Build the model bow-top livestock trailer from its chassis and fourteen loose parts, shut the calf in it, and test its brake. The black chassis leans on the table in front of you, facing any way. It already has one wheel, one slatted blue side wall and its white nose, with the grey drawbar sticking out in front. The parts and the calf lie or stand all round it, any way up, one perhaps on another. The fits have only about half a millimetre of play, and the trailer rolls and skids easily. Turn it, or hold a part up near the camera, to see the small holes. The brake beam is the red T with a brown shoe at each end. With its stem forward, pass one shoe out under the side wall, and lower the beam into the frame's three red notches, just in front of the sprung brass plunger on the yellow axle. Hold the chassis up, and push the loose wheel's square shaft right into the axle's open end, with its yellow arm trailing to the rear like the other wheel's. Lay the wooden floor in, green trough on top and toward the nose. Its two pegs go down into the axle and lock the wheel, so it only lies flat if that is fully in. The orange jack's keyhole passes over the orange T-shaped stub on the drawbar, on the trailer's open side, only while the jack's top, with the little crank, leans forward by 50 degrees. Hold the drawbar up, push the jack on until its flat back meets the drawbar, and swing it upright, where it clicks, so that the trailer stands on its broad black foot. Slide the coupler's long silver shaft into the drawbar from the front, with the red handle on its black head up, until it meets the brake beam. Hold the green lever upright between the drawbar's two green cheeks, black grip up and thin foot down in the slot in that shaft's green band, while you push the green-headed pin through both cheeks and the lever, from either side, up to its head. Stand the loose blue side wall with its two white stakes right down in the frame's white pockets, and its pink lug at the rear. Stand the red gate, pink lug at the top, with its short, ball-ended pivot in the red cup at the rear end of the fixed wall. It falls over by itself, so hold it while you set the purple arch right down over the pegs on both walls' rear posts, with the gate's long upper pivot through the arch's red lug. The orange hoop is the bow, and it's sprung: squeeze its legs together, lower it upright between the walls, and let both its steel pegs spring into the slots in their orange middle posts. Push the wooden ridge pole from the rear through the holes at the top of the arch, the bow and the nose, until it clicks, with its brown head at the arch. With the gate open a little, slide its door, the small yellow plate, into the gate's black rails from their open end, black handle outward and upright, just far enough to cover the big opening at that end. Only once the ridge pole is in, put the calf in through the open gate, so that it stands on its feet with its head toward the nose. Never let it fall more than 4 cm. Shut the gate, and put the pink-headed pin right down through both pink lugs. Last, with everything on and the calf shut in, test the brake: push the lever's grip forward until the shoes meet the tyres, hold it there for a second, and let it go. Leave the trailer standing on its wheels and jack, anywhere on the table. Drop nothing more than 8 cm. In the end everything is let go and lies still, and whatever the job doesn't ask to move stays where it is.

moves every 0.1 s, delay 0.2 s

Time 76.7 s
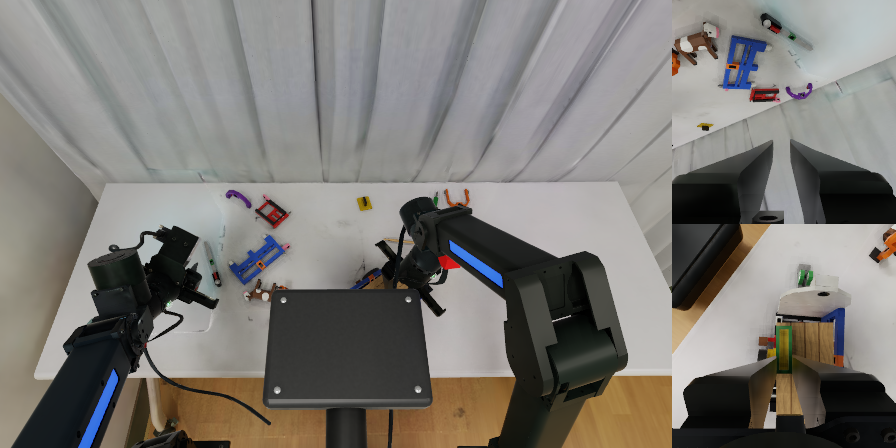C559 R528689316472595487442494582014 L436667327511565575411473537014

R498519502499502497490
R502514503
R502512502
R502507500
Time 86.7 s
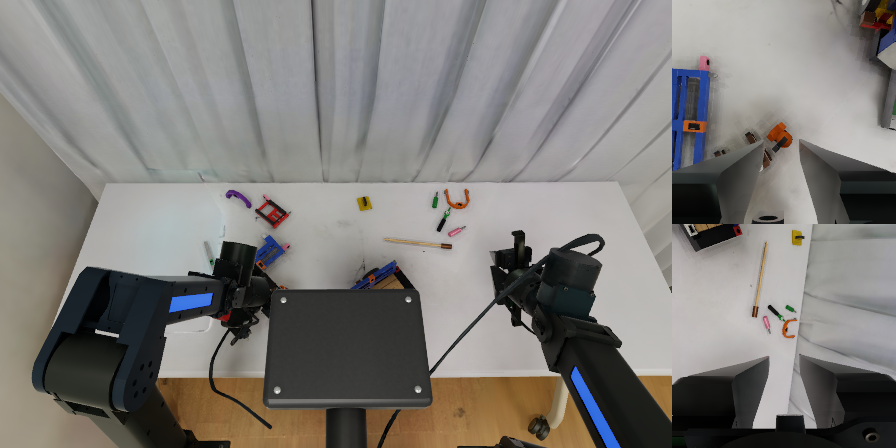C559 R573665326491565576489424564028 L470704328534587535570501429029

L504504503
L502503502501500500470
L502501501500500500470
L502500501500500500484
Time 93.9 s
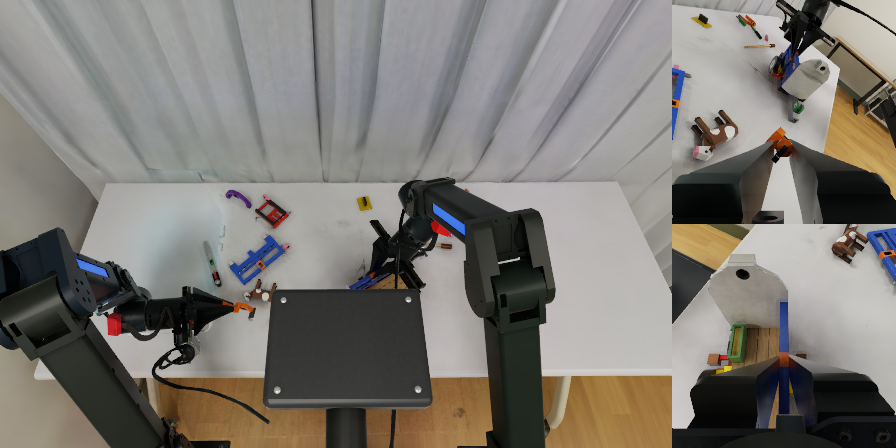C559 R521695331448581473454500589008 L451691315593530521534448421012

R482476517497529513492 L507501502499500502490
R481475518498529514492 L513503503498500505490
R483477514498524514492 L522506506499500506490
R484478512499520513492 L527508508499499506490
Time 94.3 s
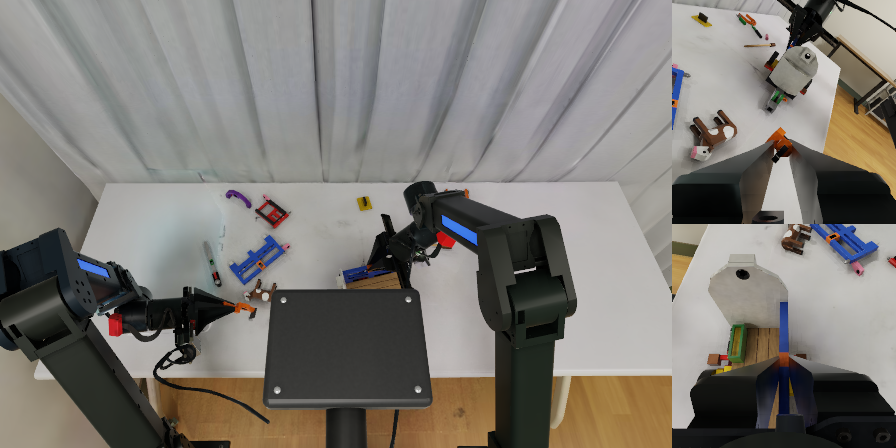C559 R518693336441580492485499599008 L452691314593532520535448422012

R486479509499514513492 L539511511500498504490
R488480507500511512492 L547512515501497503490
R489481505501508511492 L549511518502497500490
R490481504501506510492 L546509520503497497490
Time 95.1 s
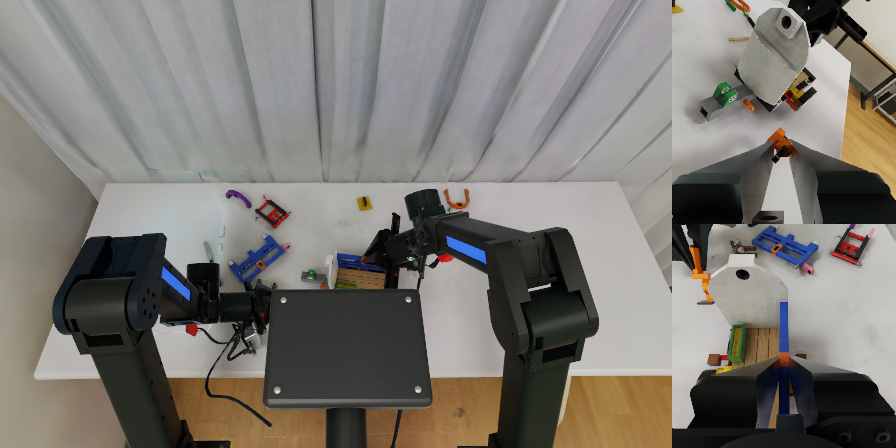C559 R515691339437577511517501598008 L482699320592535520536448422012

R492484502501499508492 L506497517503500498490
R491485501501498508492 L504499513
R492488500501498507492 L502499507
R494492500500499505492 L502499503
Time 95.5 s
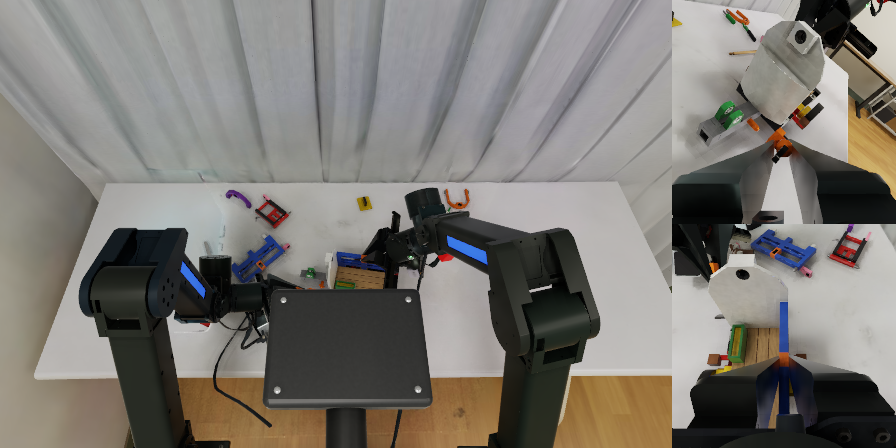C559 R515690339436576511518501598008 L486699326593530520534448422012

R497496500500499503492
R499498499
hold
hold
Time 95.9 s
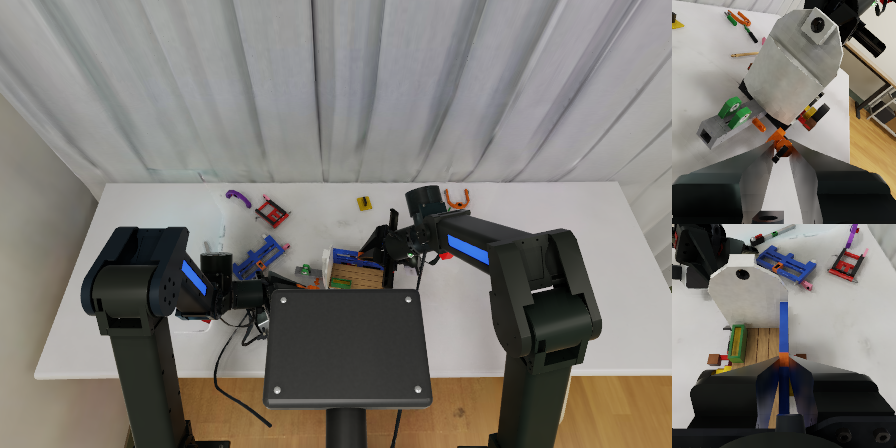C559 R513687340432572511517501599008 L486699327593530520534447422012

hold
hold
hold
hold
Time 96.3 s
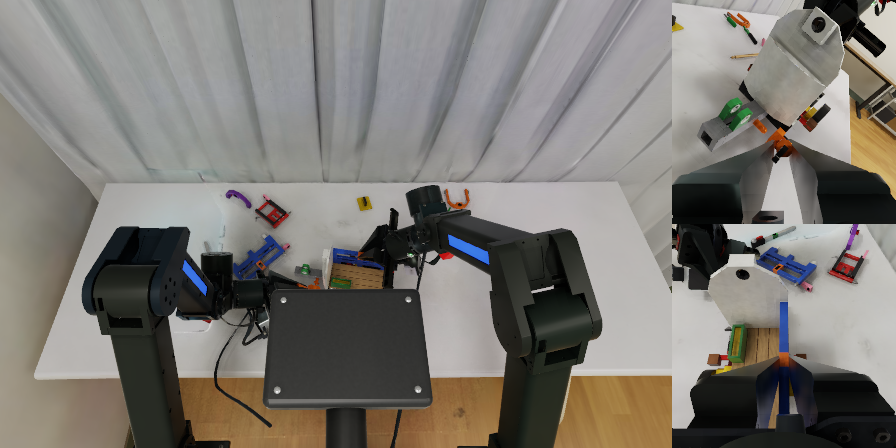C559 R513687340431572511516501599008 L487698327593530520534448421012

L500501500
L500502501
L500502502500501500490
L500502502
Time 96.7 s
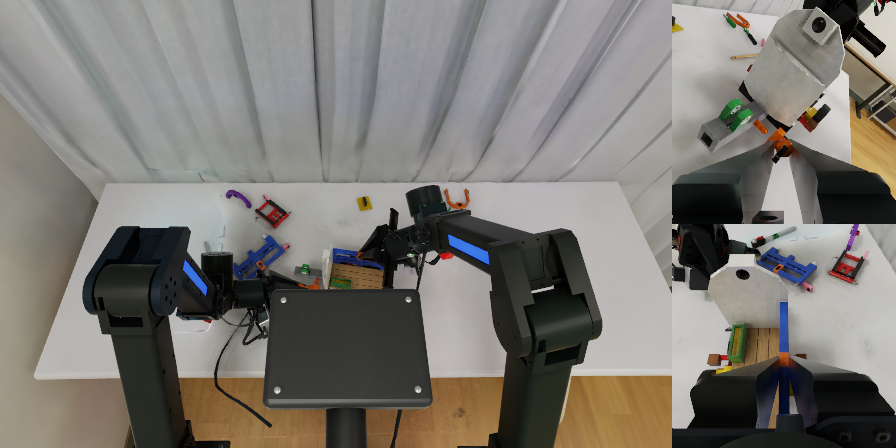C559 R513687340431572510516501599008 L487699327593530520534448421012

L500502503
L501501505
L501500505
L501501505
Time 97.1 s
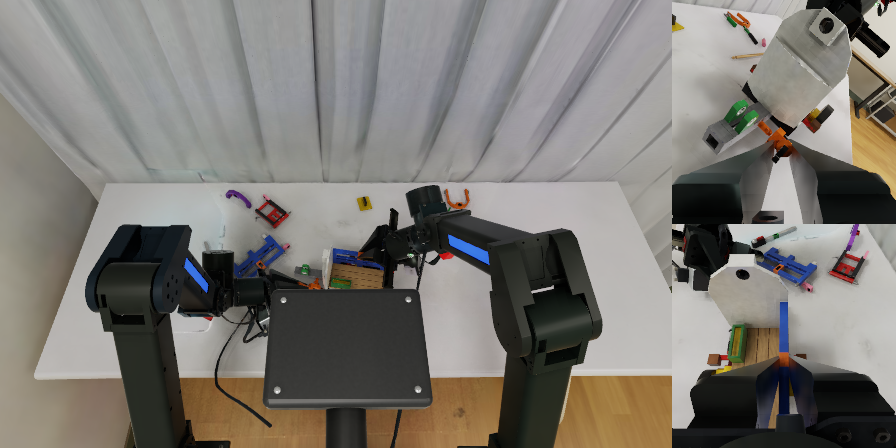C559 R513687339431572510516501599008 L487699329594529520533448421012

L501501507
L501501506
L500501502
hold
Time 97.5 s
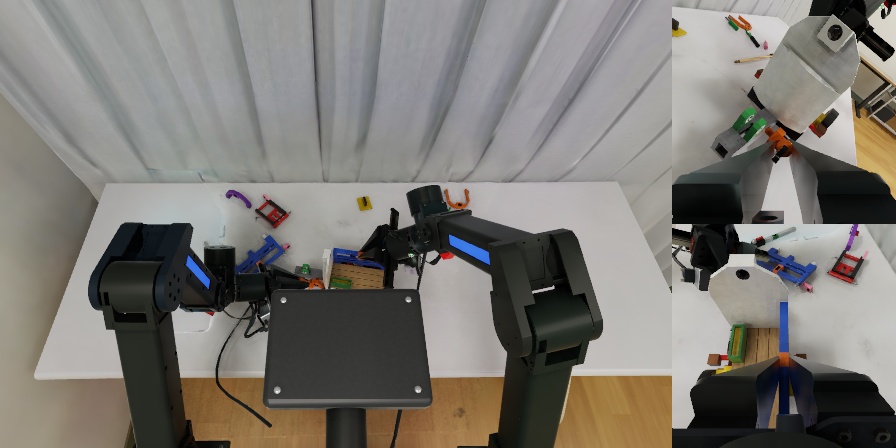C559 R513687340431572511516501599008 L487699331594529519533449421012

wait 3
L500500502
L500500504
L501500505
L501500505
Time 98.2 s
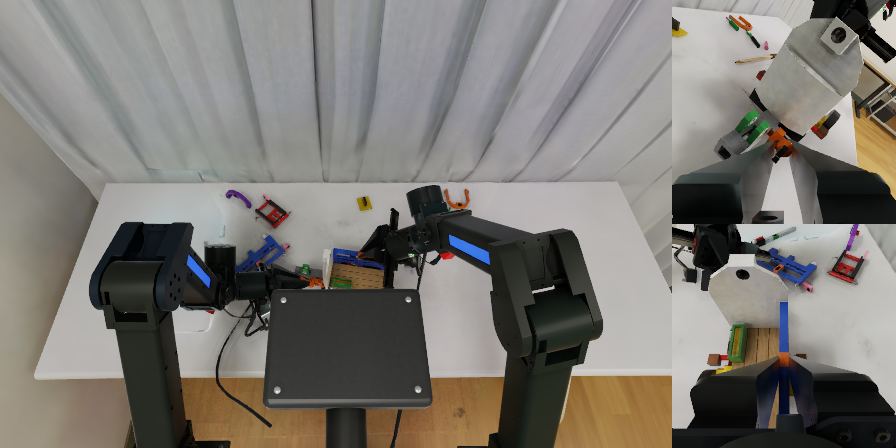C559 R513687340431572510516501599008 L487699332594529519533448421012

L501500505
L501501505
L500500504
L500500503
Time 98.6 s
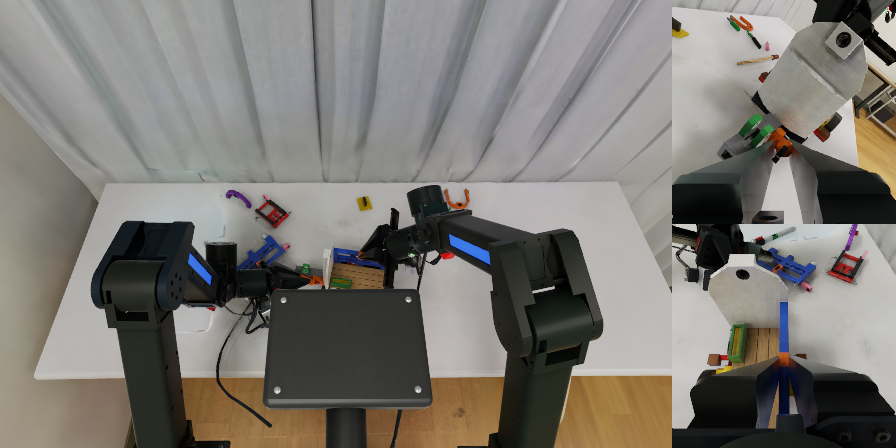C559 R513687340431572511516501599008 L488699333594529519532448421012

L500500502
L499500502
L500500502
L499500503
L499500503
L499500502
hold
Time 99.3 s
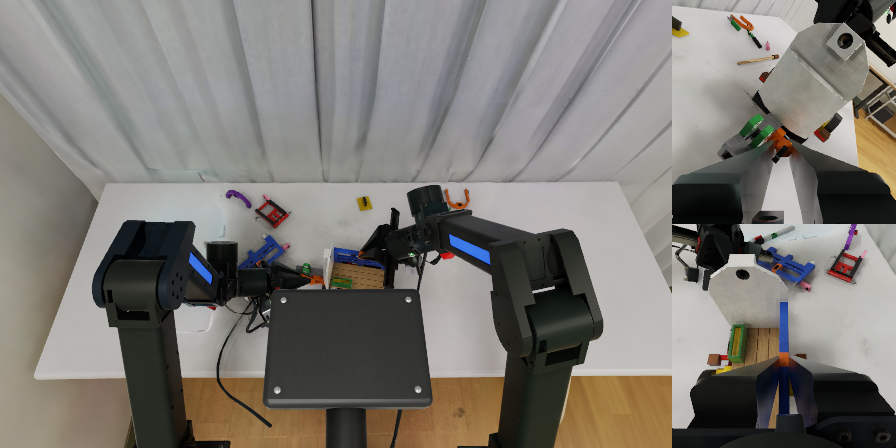C559 R513687340432572511516500599008 L488699333594529519532447422012

hold
L501499501503500507490
L502498501504499514490
L503499500504499519490
L503499500504500519490
L503499500505500519490
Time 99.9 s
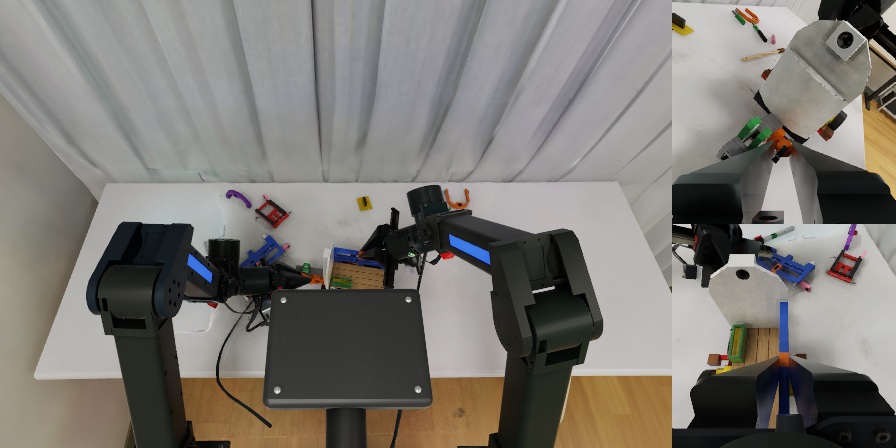C559 R513687340432572511516500599008 L488699333590539520538452421012

L503499499505500519490
L503499499505500520490
L503499500504500519490
L503499500504500519490
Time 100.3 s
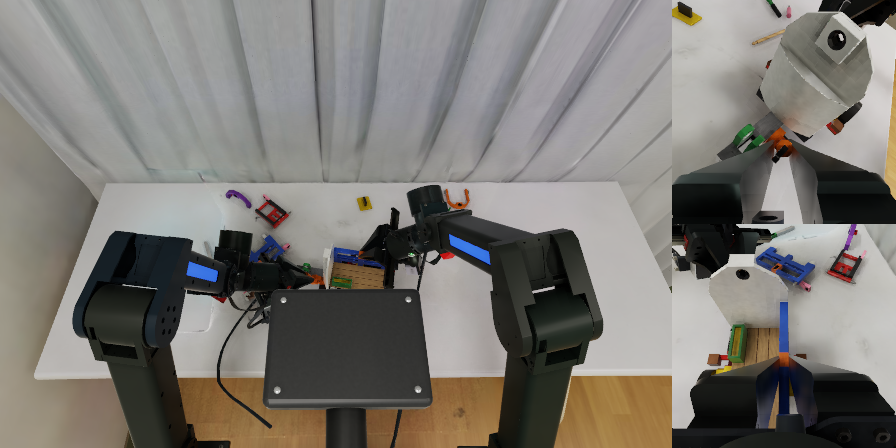C559 R513687340432572511516500599008 L489699333578559522548467419012

L503499500505500519490
L503499500505499520490
L503499501505499519490
L502500500504499519490
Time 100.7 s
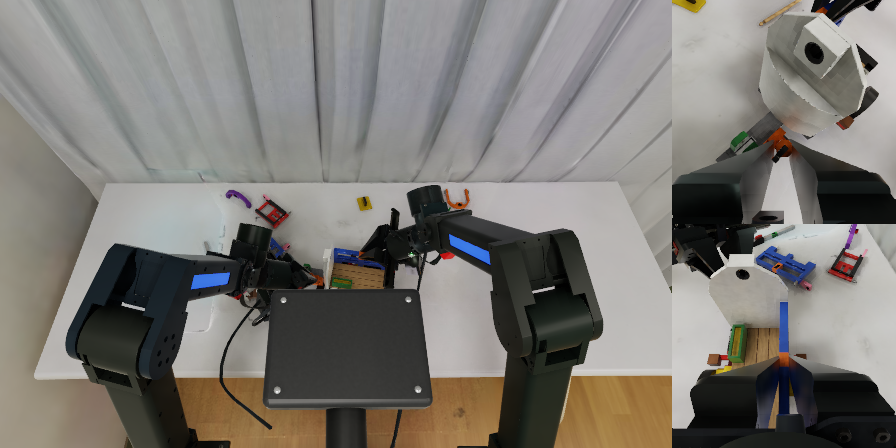C559 R514687340432572511516501599008 L490698333561575525554483418012

L502500500504499519490
L501499501503499512490
L499499501501500505490
hold
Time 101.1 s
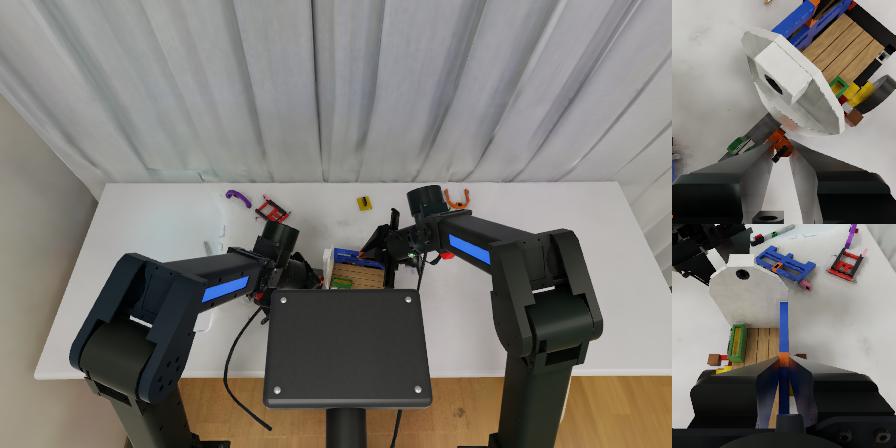C559 R514687340432572511517501599008 L491698333542586528556500417012

hold
hold
hold
hold
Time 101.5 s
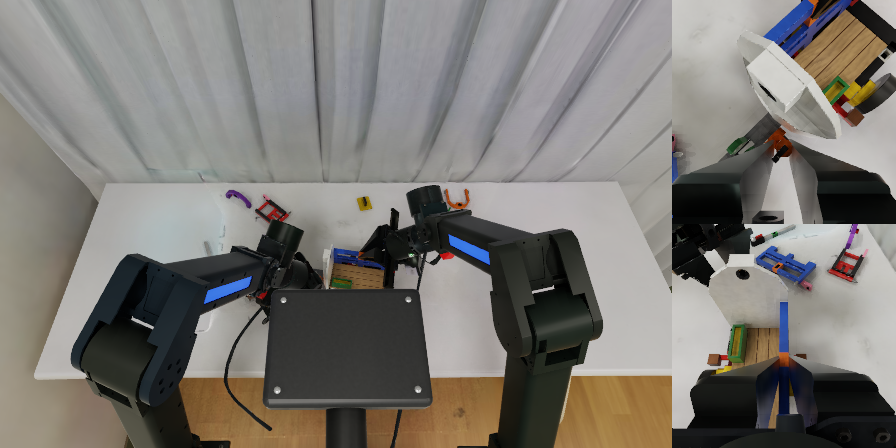C559 R513687340432572511516501599008 L491698333540587528556501417012

L500499501501500501516
L500499501501500500516
L500500501501500500512
R502502502 L502501497
R502502503 L502500497
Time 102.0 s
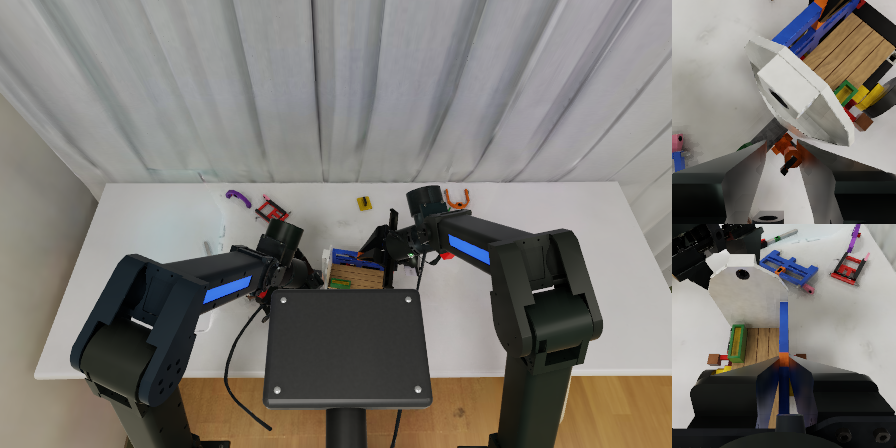C559 R513687339430571510516502599008 L490698334538587530557503418026

R502501503 L502500497
R502501503 L502500497
R502501503 L502500497
R502501502 L502500498
R502501502 L498494497
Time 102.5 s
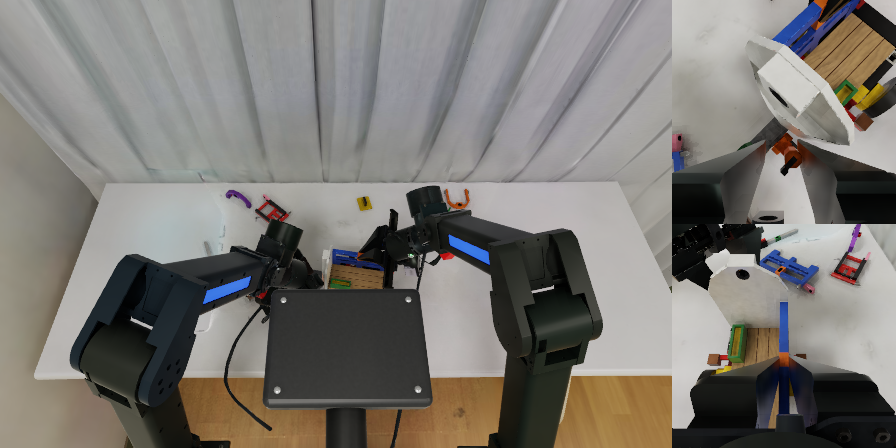C559 R513687339430571510516502599008 L490698334539587530557503418026

R502501502 L495489496
R501501502 L491485496502501502500
L486485496503502505500
L483490498508506509506
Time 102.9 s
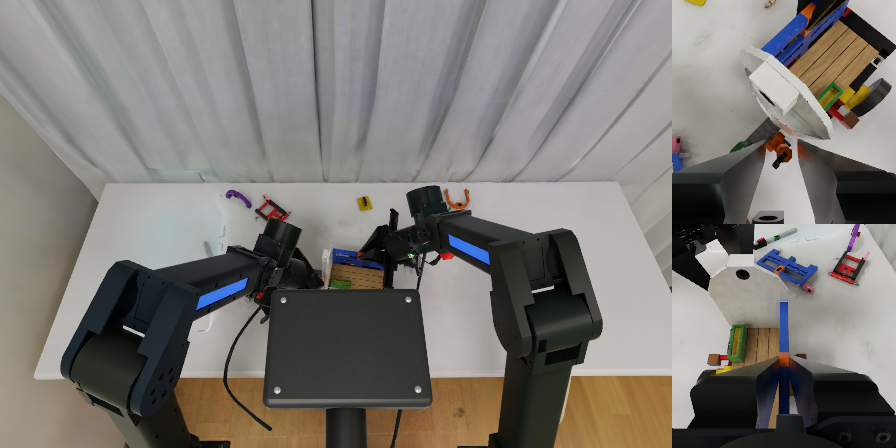C559 R513687339431571510516501599008 L490694332541586529555502417026

L480495501512510513506
L474497504516515517500
L470496506519518520500
L460497508521521525500
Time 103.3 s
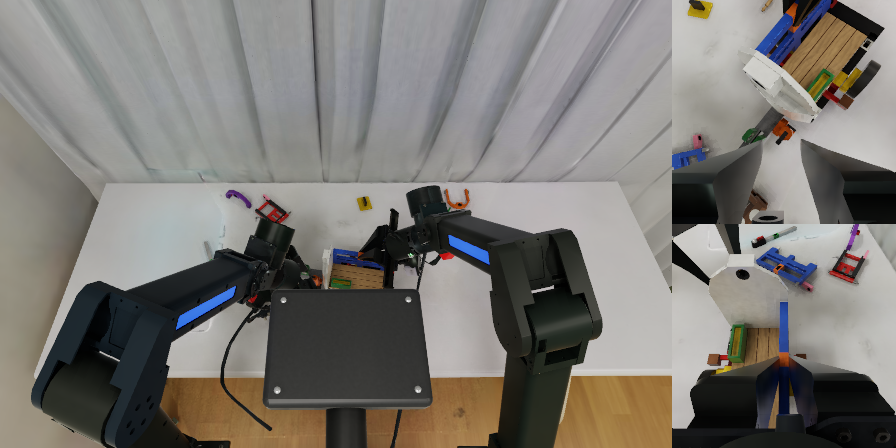C559 R513687339431572510516501599008 L486690331537587533545515412032

L453498508523524529500
L446500510522525532500
L444501510520525534500
L441503510518525536500
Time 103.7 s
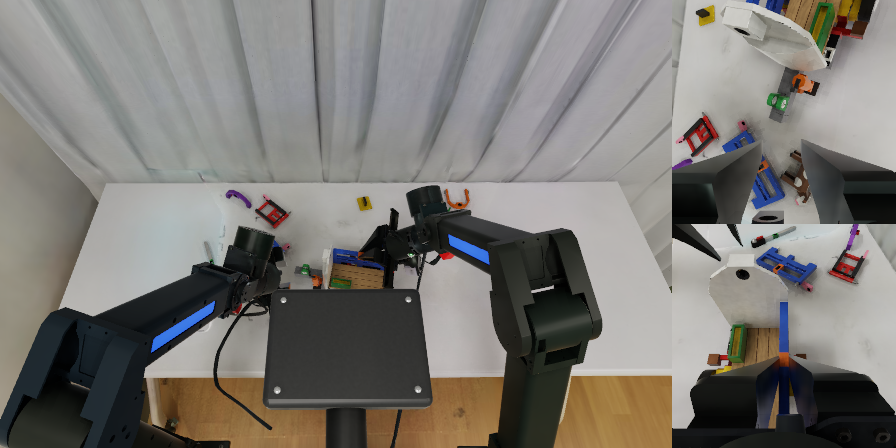C559 R513687340431572510516501599008 L473688332524586546510544411032

L440504510516525537500
L441506510513524539500
L442506510512524540500
L446508510508522541500
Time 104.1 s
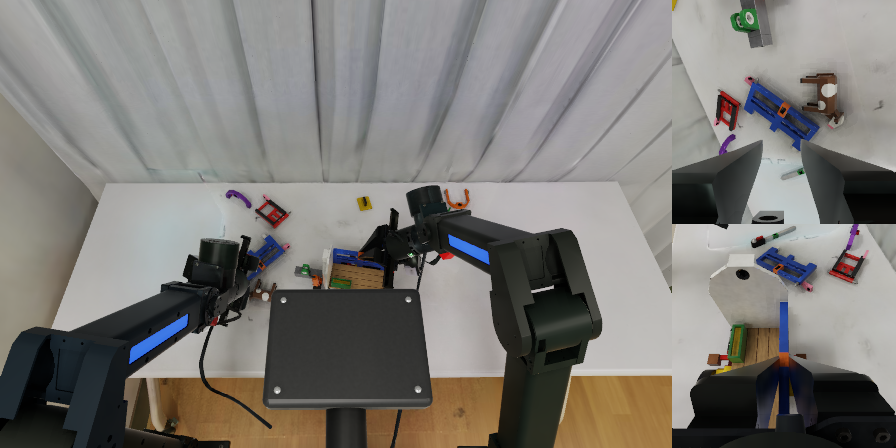C559 R513687340431572510516501599008 L454690333507582556462554425032

L449509509506521542500
L459508507504518537500
L466507506502514532500
L476504506501510525500
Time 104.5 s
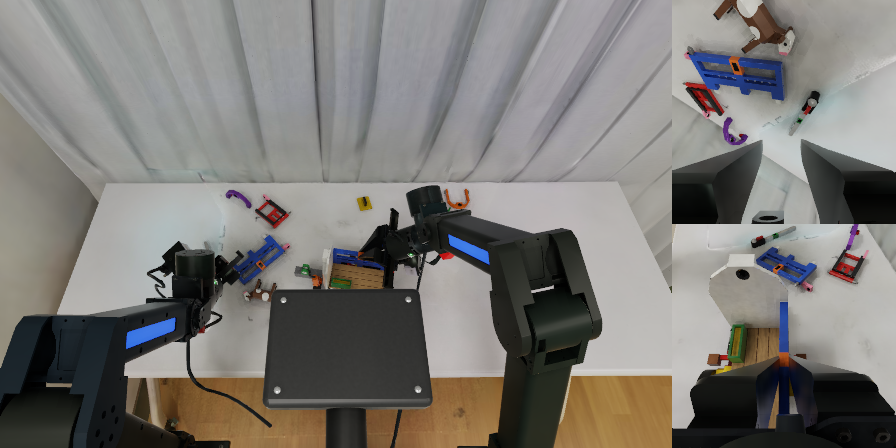C559 R513687340431572510516501599008 L437694334488577563422531446032

L481503504500507521500
L485502503500504516500
L488503502500502513500
L491501502501501508500
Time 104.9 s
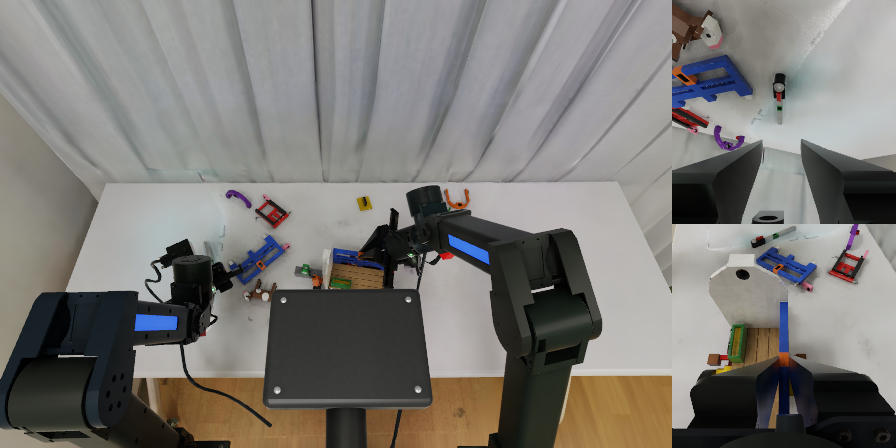C559 R513687340431572510516501599008 L431698335477573565409507459032

L493499501501499505500
L494497501501498503500
L494498501501498502500
L494499500501498502500
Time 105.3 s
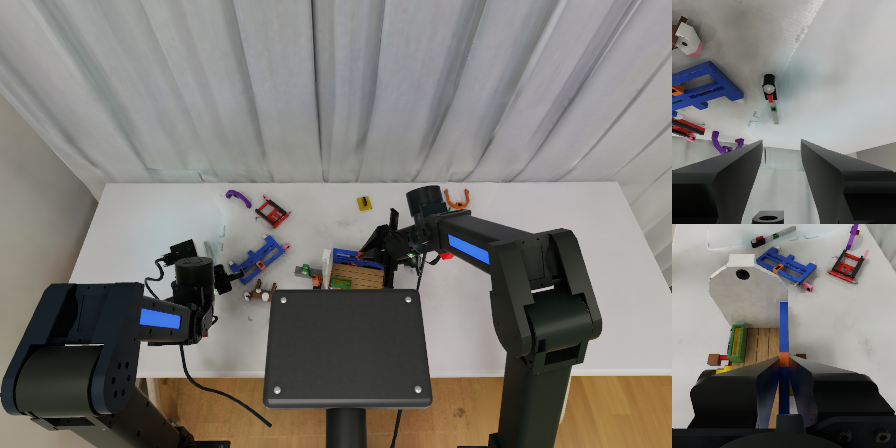C559 R513687340431572510516501599008 L430699336474571565407500462032

L494499500501498502500
L495499500501498502500
L497499500
hold
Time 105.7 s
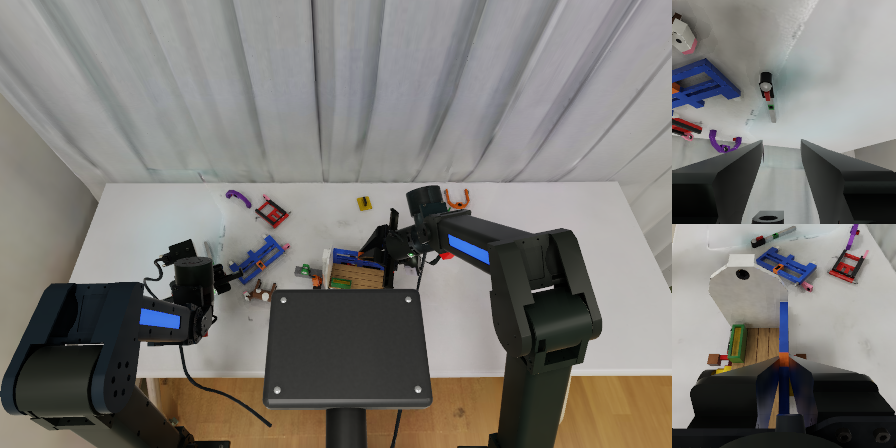C559 R513687340431572510516501599008 L429698336472571565408499461032

hold
hold
L502506502
L504512503
L508519506
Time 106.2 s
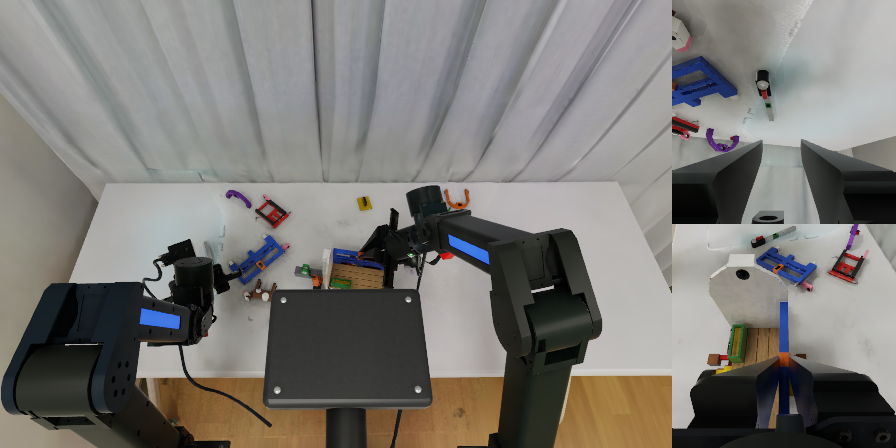C559 R513687340431572510516501599008 L428699336471570565408499461032

L509522508
L509522509
L508519508
L506515507
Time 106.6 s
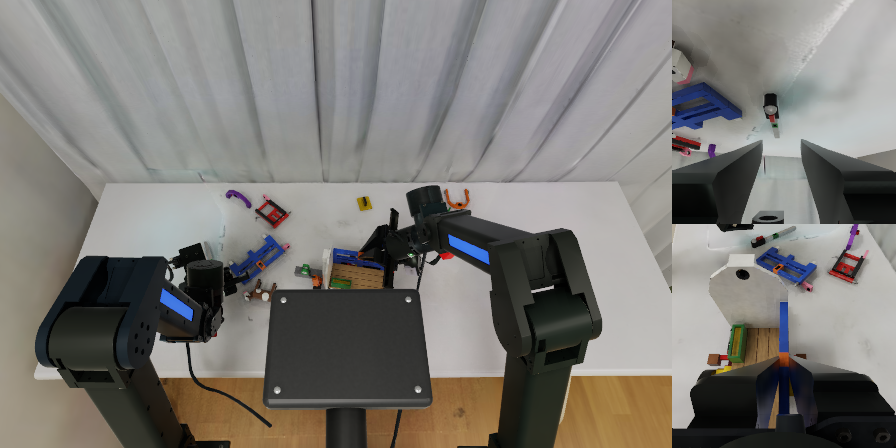C559 R513687340431572510516501599008 L430707338471571564408497462032

L503512507
L500510506
L499508505
L499506503
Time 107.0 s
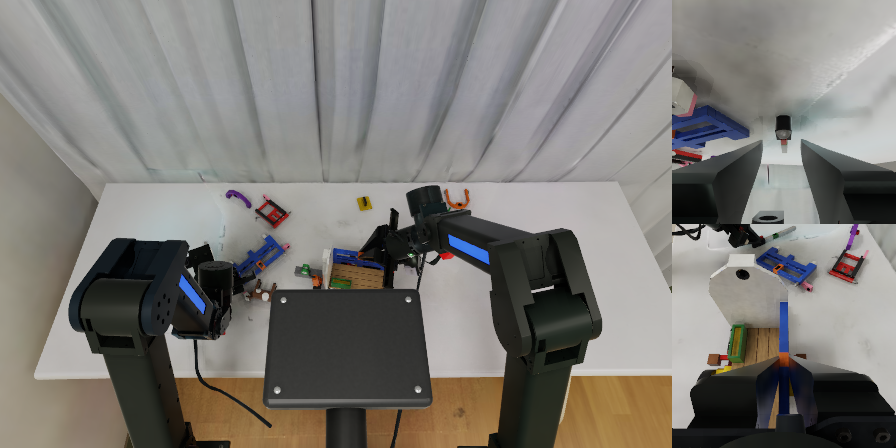C559 R513687340431572510516501599008 L432712341471570565408498461032

L499505503
L499506503
L499505503
L499505503
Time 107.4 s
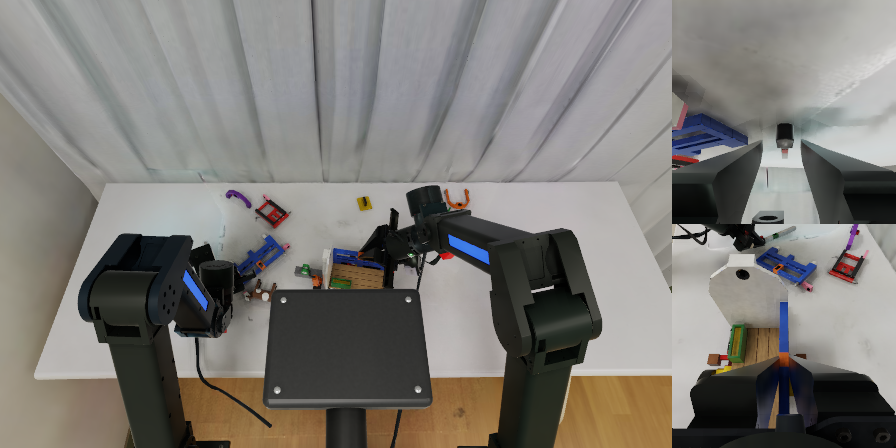C559 R513687340431572510516501599008 L431715342471570566408498460032

L500505503
L500504501
L501503499
L501503497
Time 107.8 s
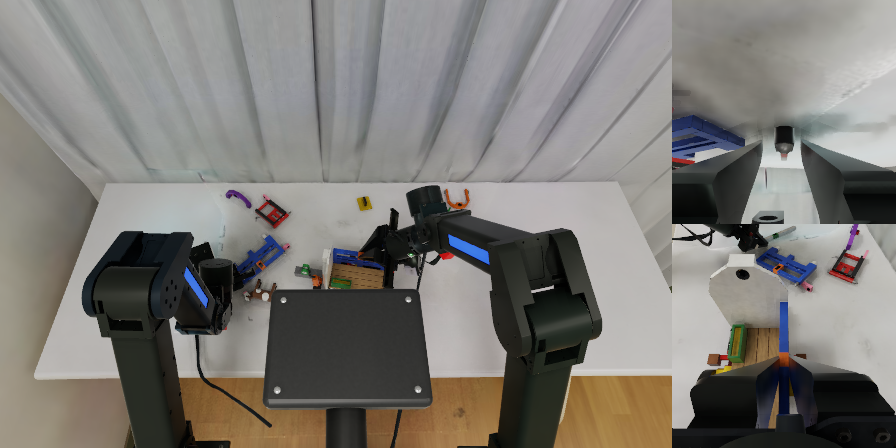C559 R513687340431572510516501599008 L430716344470569566408499460032

L501503497
L501504497
L501504497498500499467
L501503497498500499467
L501503497498500499482
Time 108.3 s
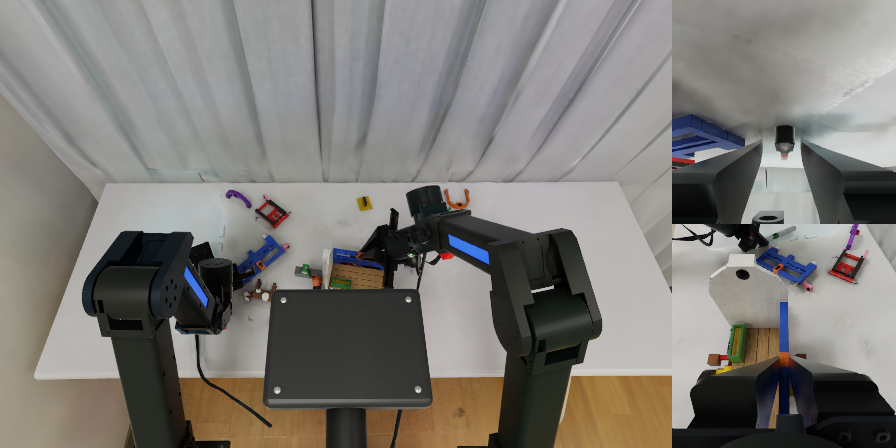C559 R513687340431572510516501599008 L430716345471569566408499460025

L501503496498500500487
L501503496498500500487
L501503497498500500487
L501502497
L501502498
L501502498
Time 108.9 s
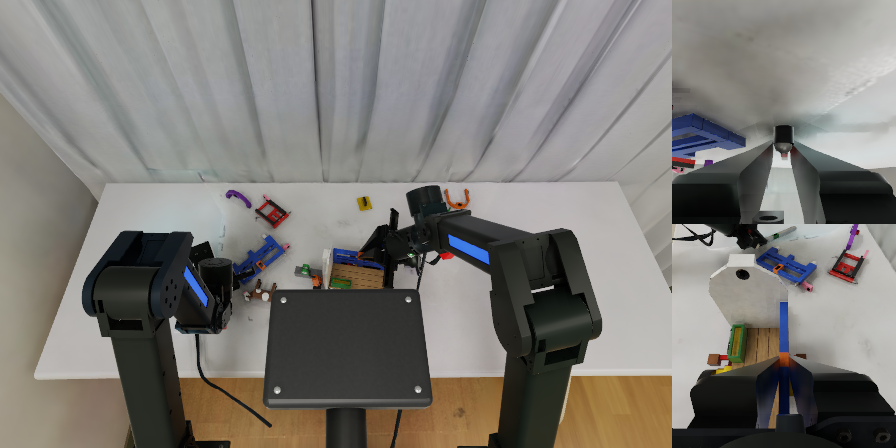C559 R513687340431572510516501599008 L430716345471569566408499460014

L501502498
L500502498
L500502499
L501502499
L500502499
L500502499
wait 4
R498500500500497500492 L501495499
R496500499500493500492 L501488499
R490501497500487500492 L500480499501500498490
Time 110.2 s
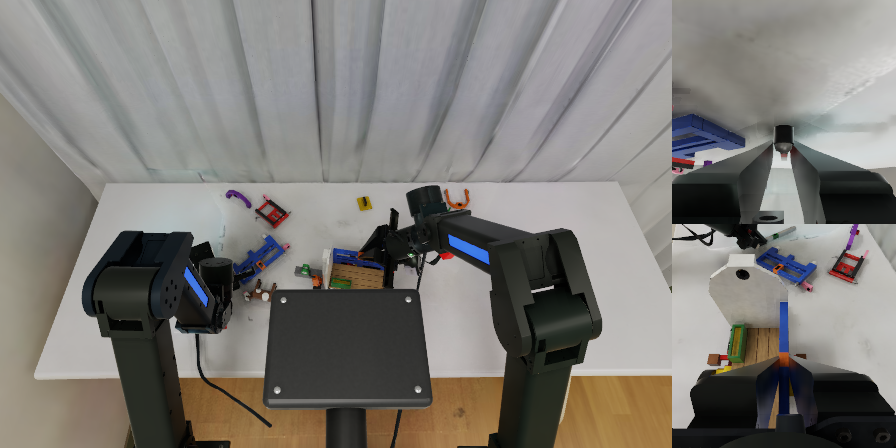C559 R513687340431572510516501599008 L430716344470569565408499460014

R484501494499483501492 L500472503503500498490
R472502492499477502492 L500459504507501493490
R463501490498473502492 L499448503510502489490
R460502489498471502492 L500436497511502486490
